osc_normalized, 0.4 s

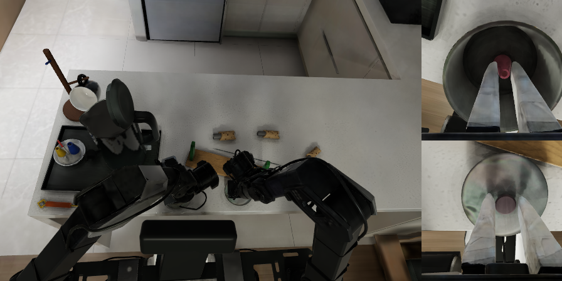R 272 -176 52, 31 1 -95, 2 -100 -1, 22. L 265 25 42, 30 11 -95, 36 -93 1, 13. Camera -5 -3 871, 48 -9 -87, -2 -100 9

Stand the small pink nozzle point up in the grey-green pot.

[0.000, 0.000, 0.000, 0.000, 0.000, 0.000, 0.81, -0.005, -0.001, -0.017, 0.000, 0.000, 0.000, 0.92]
